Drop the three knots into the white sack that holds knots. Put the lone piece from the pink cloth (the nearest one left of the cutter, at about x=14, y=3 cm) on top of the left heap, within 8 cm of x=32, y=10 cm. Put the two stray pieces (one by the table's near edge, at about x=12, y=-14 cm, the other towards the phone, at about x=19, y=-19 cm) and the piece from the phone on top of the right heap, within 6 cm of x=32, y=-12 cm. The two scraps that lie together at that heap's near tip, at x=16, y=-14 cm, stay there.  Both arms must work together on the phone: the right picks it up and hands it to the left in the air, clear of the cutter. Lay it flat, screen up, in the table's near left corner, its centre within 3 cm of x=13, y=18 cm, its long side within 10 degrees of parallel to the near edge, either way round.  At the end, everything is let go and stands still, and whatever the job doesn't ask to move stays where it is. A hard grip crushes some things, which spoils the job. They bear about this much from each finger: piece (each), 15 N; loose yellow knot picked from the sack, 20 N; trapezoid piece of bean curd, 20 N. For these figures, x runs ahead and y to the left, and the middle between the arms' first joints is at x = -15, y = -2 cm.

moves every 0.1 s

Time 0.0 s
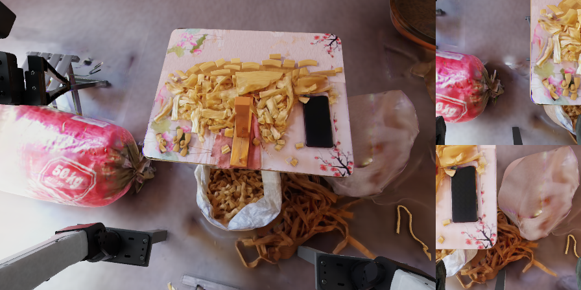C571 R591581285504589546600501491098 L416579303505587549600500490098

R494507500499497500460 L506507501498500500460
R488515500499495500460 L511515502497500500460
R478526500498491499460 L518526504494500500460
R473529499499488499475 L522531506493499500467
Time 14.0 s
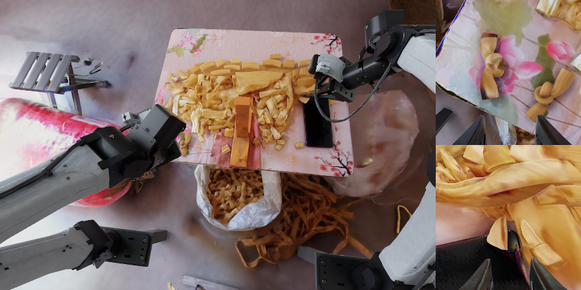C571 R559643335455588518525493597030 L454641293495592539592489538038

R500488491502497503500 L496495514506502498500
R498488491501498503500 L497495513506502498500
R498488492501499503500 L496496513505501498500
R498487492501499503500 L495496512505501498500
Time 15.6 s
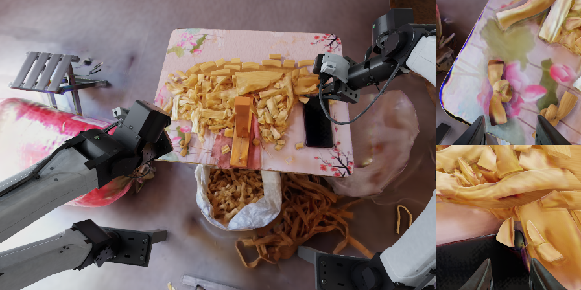C571 R559639332452586518523492597030 L450640297497589546592485536038

L502498502
L501498502
L501498502
L501498502
L501499501
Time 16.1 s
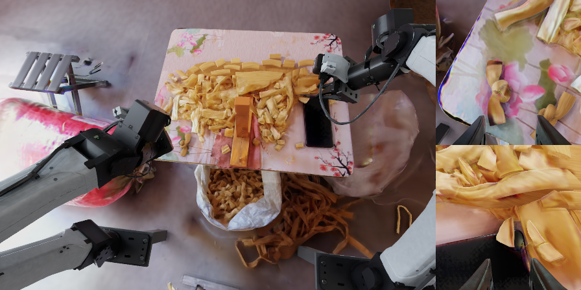C571 R559639332452586518523492597030 L450640298497589546592485535038

hold
hold
hold
R493510501498501500500 L497511502496500503500
R487517502497501501500 L495519504493499505500
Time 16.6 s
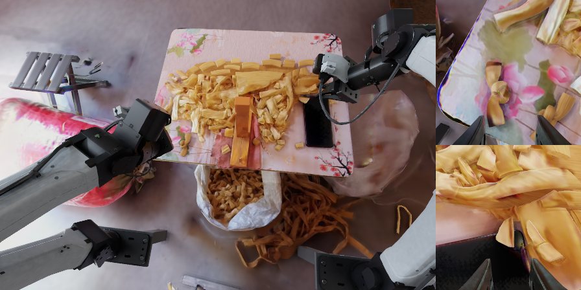C571 R559639332452586518524492597030 L450640298497589545592485536038

R484522502496502501500 L494523505492499506500
R484525502496502501500 L495522504492500506500
R485525502495501501500 L497517504494500504500
R489522503496501501500 L498514505495500504500
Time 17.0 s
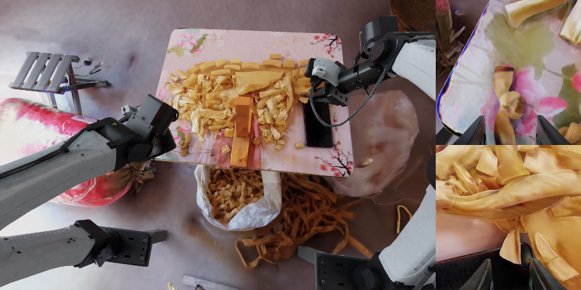C571 R555645332452586516526496597030 L448648300490593536592496538038

R492518503497501500500 L498512503496500503500
R492514504 L498510502496500503500
R493510503 L497508501497500502500
R495512502498500500500 L497508501497499502500
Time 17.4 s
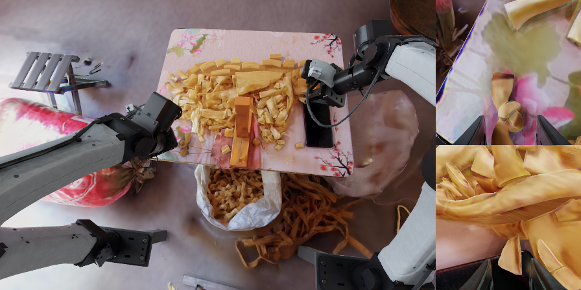C571 R554647333452586516527497596030 L448650301487593533592499538038

R497515500496500500500 L497509500496499503500
R498518500495500500500 L497510500496499503500
R498514500496500500500 L497508499497499502500
R498507502 L496506497497499502500
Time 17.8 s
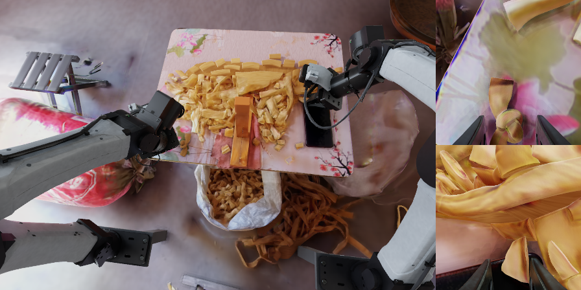C571 R554651332452587513527501596030 L448652302486594531592501539038

R498501503 L496503497
R498501503 L497503497
R498501503 L496503497
R498501503 L496504496
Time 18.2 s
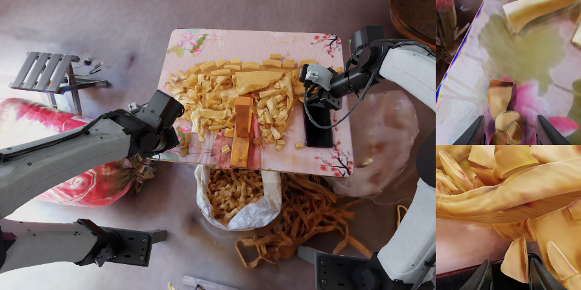C571 R554651333452587513527501596030 L448652302486594531592501539038

R498501503 L496504496
R498502501 L497503496
R498502499 L498502497
R498501499 L498501498
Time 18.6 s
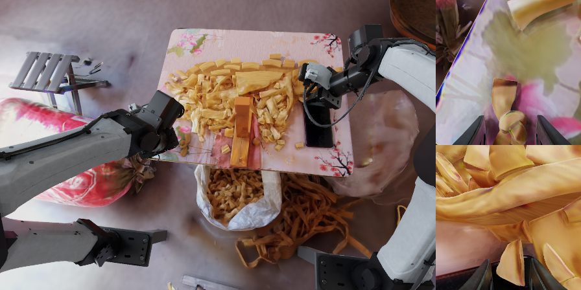C571 R554652333452587512527501596030 L448653302485594530592502539038

L499501498
hold
hold
hold
hold
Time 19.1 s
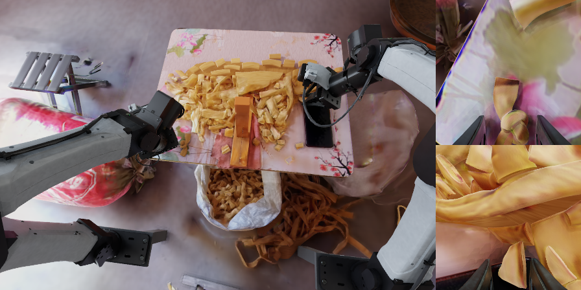C571 R553652333452587512527501596030 L447653301485594529592503539038

R501500500500500500485 L500500499500500500479
R501500500500500500485 L499500499500500500479
R501500500500500500491 L500500499500500500488
L500500500
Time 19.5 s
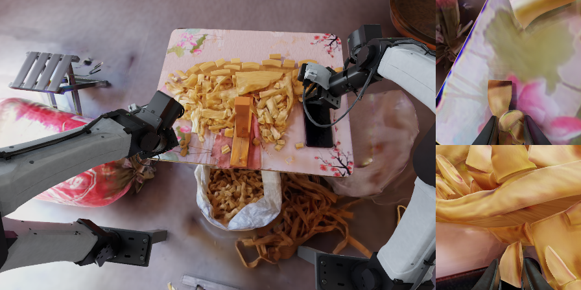C571 R553652333452587512527501596018 L447653301485594529592503539020

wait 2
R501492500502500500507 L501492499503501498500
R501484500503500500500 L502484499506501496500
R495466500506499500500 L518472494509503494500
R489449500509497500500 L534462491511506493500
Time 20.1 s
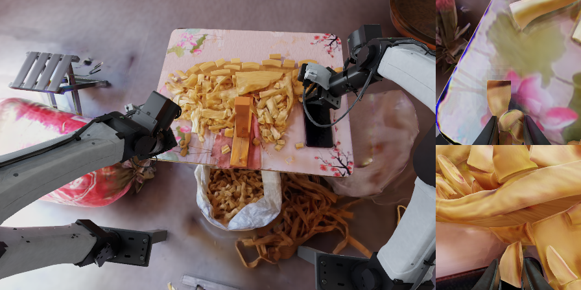C571 R553651333452587512526502596018 L449649300488593534593498537020

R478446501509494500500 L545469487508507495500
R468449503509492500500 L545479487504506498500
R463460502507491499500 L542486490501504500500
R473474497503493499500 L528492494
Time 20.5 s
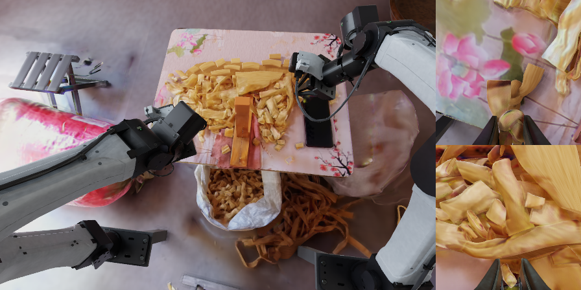C571 R545640334451586514519496598016 L463643295495592538596494528020

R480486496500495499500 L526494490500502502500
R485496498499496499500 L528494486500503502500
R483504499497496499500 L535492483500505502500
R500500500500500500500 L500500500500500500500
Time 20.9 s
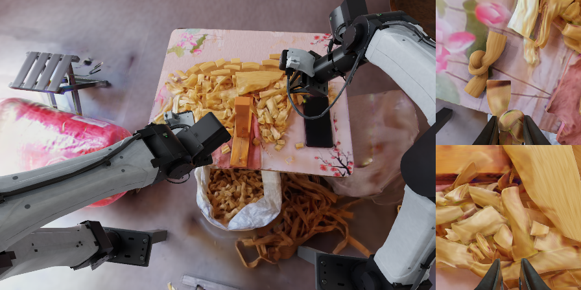C571 R538637334450586510514496599016 L474642290496593536598496521020

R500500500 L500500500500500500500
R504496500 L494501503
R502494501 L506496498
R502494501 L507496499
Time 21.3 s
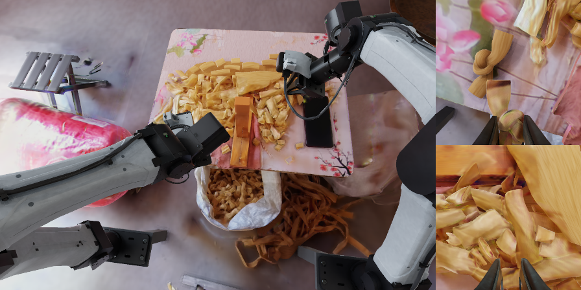C571 R537638333450586509513497599016 L472643290494593535597498523020

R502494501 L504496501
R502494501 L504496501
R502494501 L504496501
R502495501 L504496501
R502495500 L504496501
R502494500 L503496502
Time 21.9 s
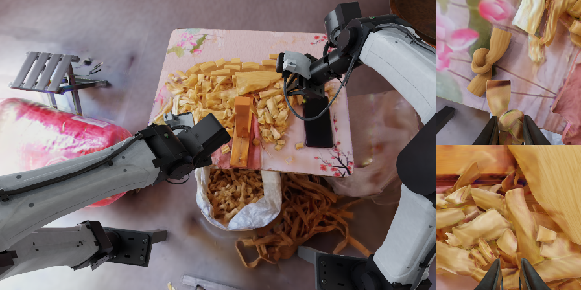C571 R537639333450586509513497599016 L472643290494593535597498522020

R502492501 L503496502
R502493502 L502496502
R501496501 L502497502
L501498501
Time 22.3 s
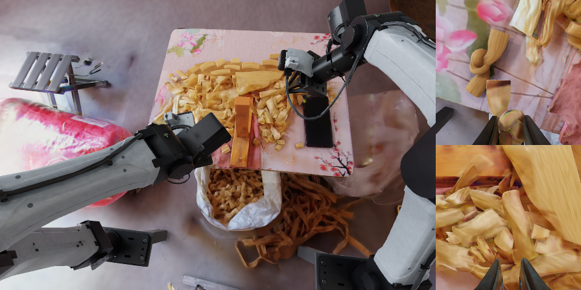C571 R537637334450586512514495599016 L473643290495593536597497522020

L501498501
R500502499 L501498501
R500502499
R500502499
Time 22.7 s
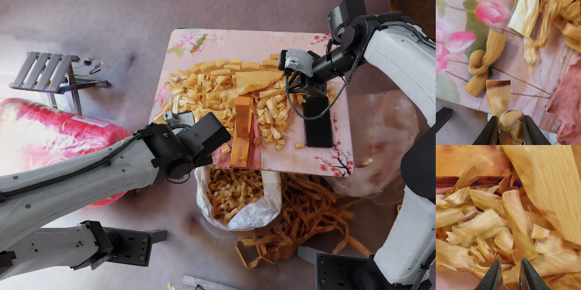C571 R537637334450586512514495599016 L473642290495593536597496522020

hold
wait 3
R501501499499503500515 L507499494500501500500
R502502499499506500515 L515498487499503501500
R504501498499511500508 L525497479499505502500
